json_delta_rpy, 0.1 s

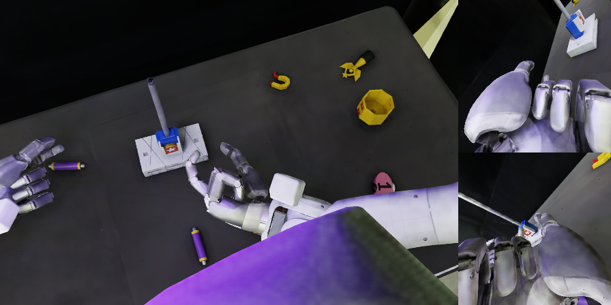R 461 -46 103, 100 -4 2, -3 -99 -15, 39, tips -32 -72 202, -27 -117 199, -14 -76 99, 6 -79 90, 22 -88 79. L 567 211 113, 31 -95 -2, 15 7 -99, 40, tips -47 73 197, -44 122 198, -18 73 100, 1 74 93, 22 80 85. Camera 187 29 789, 35 -14 -93, -37 -93 0

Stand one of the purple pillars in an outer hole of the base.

{"right": {"grip": 0.44}, "left": {"position": {"x": 5.6, "y": 1.8, "z": -0.3}, "rotation": {"roll": 2.6, "pitch": -2.7, "yaw": -2.1}, "grip": 0.38}}
